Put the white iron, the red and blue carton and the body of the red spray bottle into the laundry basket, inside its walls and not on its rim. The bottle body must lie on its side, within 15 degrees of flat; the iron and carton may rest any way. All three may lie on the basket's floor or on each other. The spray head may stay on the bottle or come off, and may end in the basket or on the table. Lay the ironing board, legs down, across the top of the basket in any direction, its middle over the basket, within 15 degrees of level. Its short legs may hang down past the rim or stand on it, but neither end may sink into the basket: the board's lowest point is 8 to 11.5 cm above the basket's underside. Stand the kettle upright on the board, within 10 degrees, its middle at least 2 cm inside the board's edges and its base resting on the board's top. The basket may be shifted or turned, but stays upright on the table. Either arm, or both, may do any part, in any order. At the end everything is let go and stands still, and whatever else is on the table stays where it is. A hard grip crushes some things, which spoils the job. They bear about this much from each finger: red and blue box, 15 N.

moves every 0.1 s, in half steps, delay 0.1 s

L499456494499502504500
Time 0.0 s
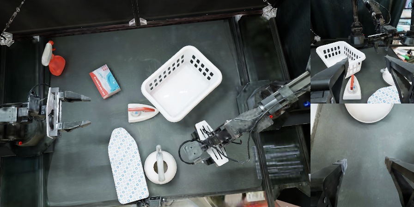C575 R535732265465591477455506589063 L449686294600499507507494400063

L497412490499504508500
L485376506499494506500
L473372523501484506500
L467394540498478500500
L473426539503474494500
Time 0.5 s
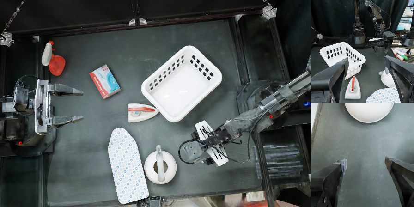C575 R535732265465591477455506589063 L446668297599507513513491401063

L470434544504470488500
L478444531508476489500
L466448542509470491500
L452458556509464495500
L462468543504474497500
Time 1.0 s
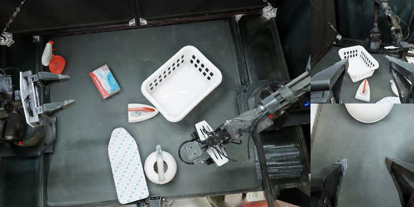C575 R535732265465591477455506589063 L439662306594505534535490407063

L460476545500472498500
L455482553498466500500
L465482536498476498500
L462482541498474498500
L453484554496466499500
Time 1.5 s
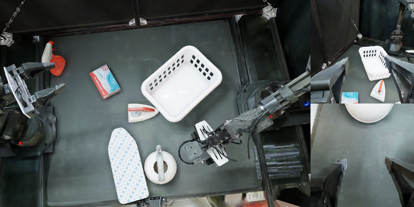C575 R535732265465591477455506589063 L431661316584507553554490416063

L464484542498474500500
L465484540498472498500
L455484551496466497500
L450494556496460501500
L452500558496456501500
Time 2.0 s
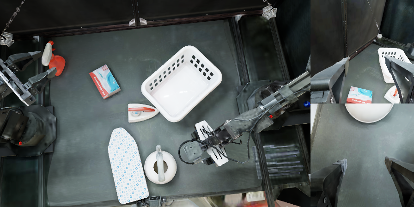C575 R535732265465591477455506589063 L421661327569511572573489432063

L455512555496454501500
L457518549498454502500
L465530540497456504500
L469542534497456506500
L474556529497454506500
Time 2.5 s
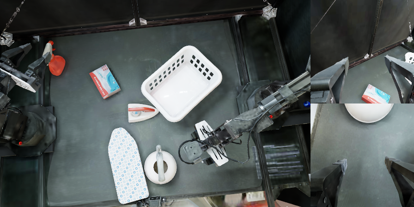C575 R535732265465591477455506589063 L412668337541517590591488461063

L479562523499454506500
L482570518499456506500
L484574516499456508500
L482578514497456508500
L482576512497456506500
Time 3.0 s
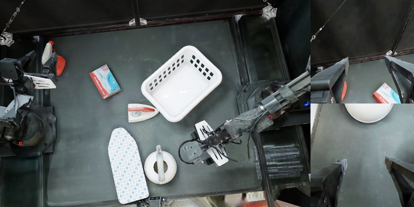C575 R535732265465591477455506589063 L409685340508522597599490494063

L487548508499470504500
L489548507499472504495
L487560508499464504495
L487544506499474504500
L487546506499472506500
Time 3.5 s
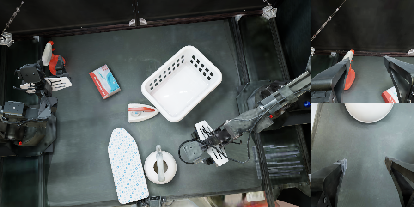C575 R535732265465591477455506589063 L407699342483525595598494519059

L487558508497466504500
L491542507500472502500
L491542507500470502500
L493554507498466500500
L493538507500474500500
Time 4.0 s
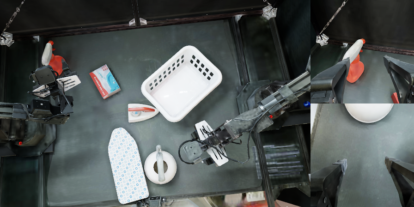C575 R535732265465591477455506589063 L404712343461527588591498541059

L495536505500476500500
L497540506500474500500
L495542505500472500500
L496522503500482500500
L497516504500486498500
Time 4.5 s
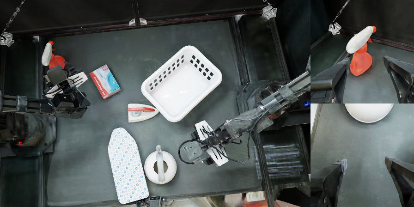C575 R535732265465591477455506589063 L403722343445528579582502557059

L499516504502486498500
L497516506502486498500
L497512504502488498500
L499508504502490498500
L499508504502490498500
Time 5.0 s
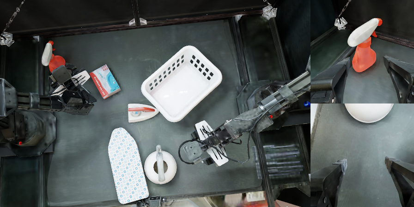C575 R535732265465591477455506589063 L402727344438528573577503564059

L499508504502490498500
L499506504502490498500
L500500502503494496500
L500494502504496497500
L502492502
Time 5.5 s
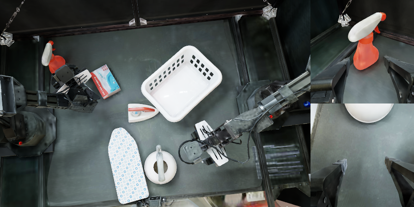C575 R535732265465591477455506589063 L402730344434529570574504568059

L502490502
L502490502
L500488502
L500488502
L502488502
L500488502
L502488502
L500488502
L500488502
L502488502
L502488502
L500488502
L500488502
L500488502
L500488502
L502488502
L500490502
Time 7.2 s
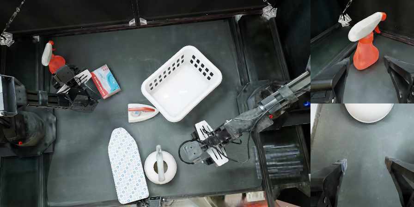C575 R535732265465591477455506589063 L402729344434528569573504568059

L502492502
L500494502
L500494502
L502494502
L502496500
L502496500
L486502518
L471510537
L458516547
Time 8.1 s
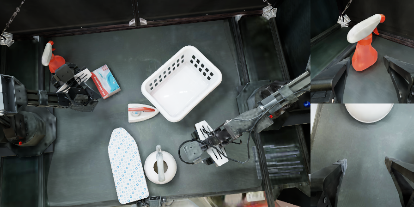C575 R535732265465591477455506589063 L401730347434528570573502568059

L456516545500502500500
L468512530
L475510523
L477510519
L475512519
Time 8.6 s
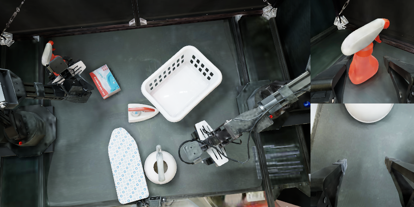C575 R535732265465591477455506589063 L394732355435529570574501568059

L478510513
L483510510
L483510508
L483510510
L481510510
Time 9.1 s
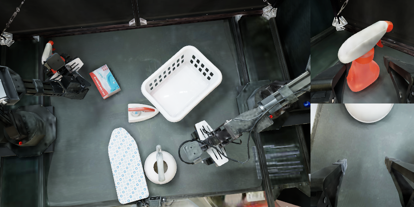C575 R535732265465591477455506589063 L391734358435529570574500568059

L483510510
L487508504
L490506499
L492504497
L492504497
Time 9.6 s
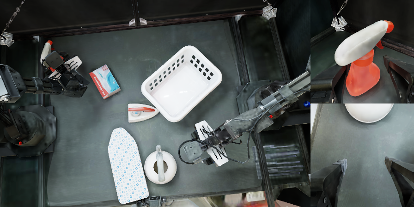C575 R535732265465591477455506589063 L390734359435528571574501568059

L492504497
L492504497
L492504497
L492504497
L492504497
L492504497
L494502497
L496502497
L496502497
L496502497
L496502497
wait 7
L500500500498500500460
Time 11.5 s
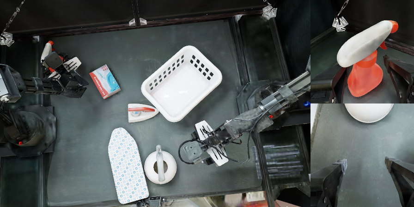C575 R535732265465591477455506589063 L389735359435528570574502568059

L502498500500500500460
L502498500500500500460
L500498500500500500460
L502498500500502500460
L502498500500500500460
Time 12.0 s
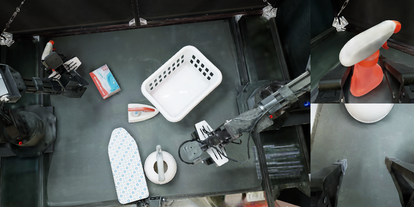C575 R535732265465591477455506589063 L389735359435528570574502568042

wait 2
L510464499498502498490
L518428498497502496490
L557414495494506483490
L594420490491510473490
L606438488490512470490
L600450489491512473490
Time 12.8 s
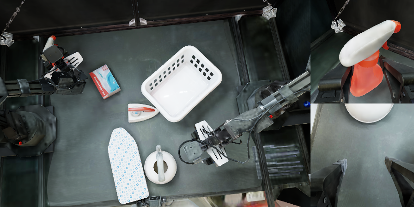C575 R535732265465591477455506589063 L400722357440540570576501565040

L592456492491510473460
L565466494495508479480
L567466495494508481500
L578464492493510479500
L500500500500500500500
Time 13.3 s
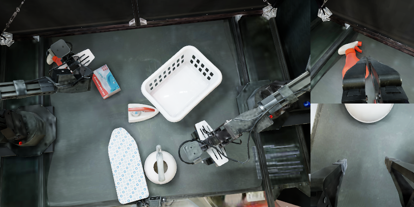C575 R535732265465591477455506589063 L414717355449552569579496561000

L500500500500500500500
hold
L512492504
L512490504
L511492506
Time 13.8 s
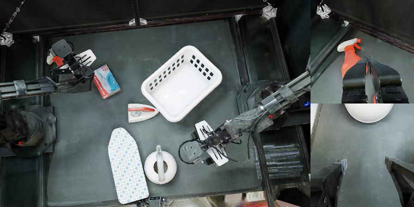C575 R535732265465591477455506589063 L413718355449552568579497562000

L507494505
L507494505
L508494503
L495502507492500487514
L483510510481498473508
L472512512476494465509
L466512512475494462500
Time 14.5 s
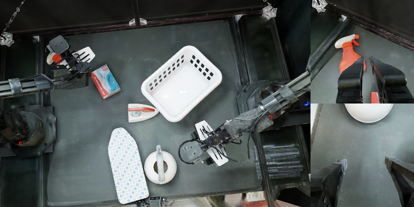C575 R535732265465591477455506589063 L412720356455564562578494563009

L466514510474494464510
L466514510474494464507
L468516510475494462510
L470514510477494463507
L470514510477494463511
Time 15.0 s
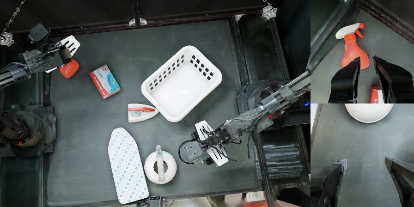C575 R535732265465591477455506589063 L404724358472585545573488568024

L473514509475494462508
L472514511475494460510
L472512511477492461507
L474508513479490461510
L476508513477492463507
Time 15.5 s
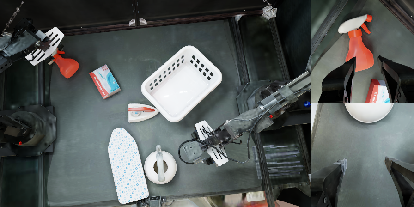C575 R535732265465591477455506589063 L397729359495597525567485573040

L480508514478492465511
L484506516482492469508
L488504515485492474500
L494500513492494483500
L496500514494496485507
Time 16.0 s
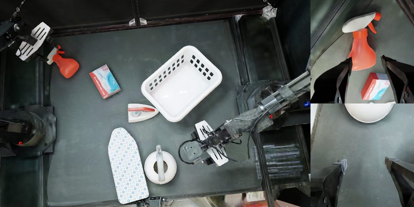C575 R535732265465591477455506589063 L393731361514598510560483578050

L496500514494498485507
L490500515492496485500
L488502515490496483500
L492500513492496485500
L494498511497496492500
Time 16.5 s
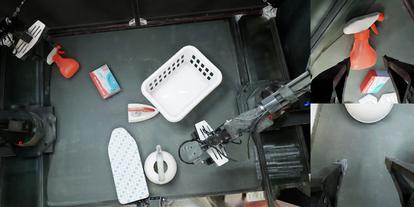C575 R535732265465591477455506589063 L390733361524597502558484580056

L501494510
L505494509
L503494510
L503494508
L503494508
L503494508
L503494508
L503494508
L503494508
L503494508
L503496508
L501496506
L501496506
L501496506
L501496506
L501496506
L501496506
L501496506
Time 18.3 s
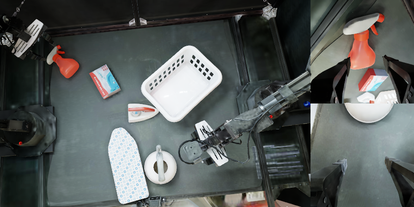C575 R535732265465591477455506589063 L391732362526597503557483580056

hold
hold
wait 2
L504520499
L508540499498500502500
L511560493494500501500
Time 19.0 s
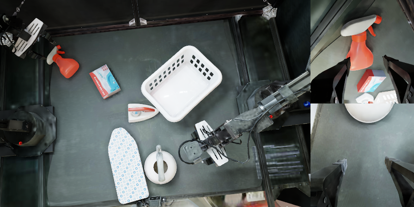C575 R535732265465591477455506589063 L391734364526597505556481581056

L514566488492502501500
L514564486492502501500
L514556484494502501500
L512540485
L510536485
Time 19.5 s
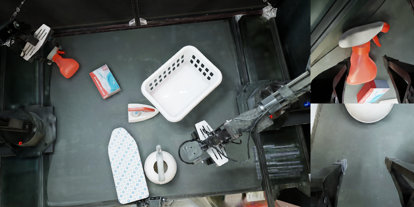C575 R535732265465591477455506589063 L392745364525597502556484581056

L510534485
L510532485
L508524485
L508522485
L508522485
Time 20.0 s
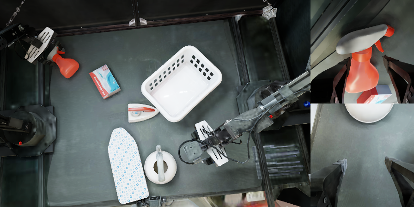C575 R535732265465591477455506589063 L393749364525597502556484582056

L508524485
L510526483
L508520485
L506516483494502501500
L504510482496502501500
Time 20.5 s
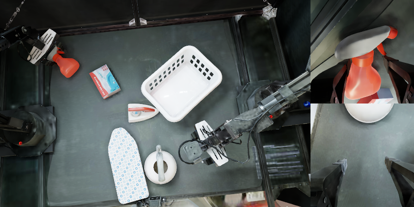C575 R535732265465591477455506589063 L394752364525597502556484582057

L504508484
L504506486
L504506486
L504506484
L504506484
L504506488
L503504490
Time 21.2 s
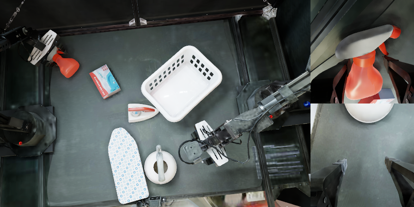C575 R535732265465591477455506589063 L394753363525597501556485581057

L501504490
L503504490
L501504490
L503504492
L501504490
L501504490
L503504492
L503504492
L501504490
L501504490
L501504490
L501504490
L503504492
L503502492
L503502494
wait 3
L501502496498500500460
L500500498498500500460
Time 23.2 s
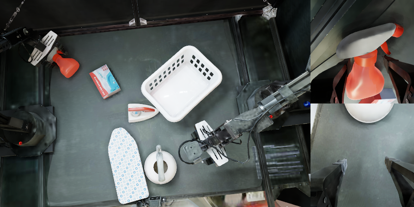C575 R535732265465591477455506589063 L395753362525597501556485581044

L500500498498500500460
L500500498500500500460
L500500500500500500460
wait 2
L508464499
L516426498502502500490
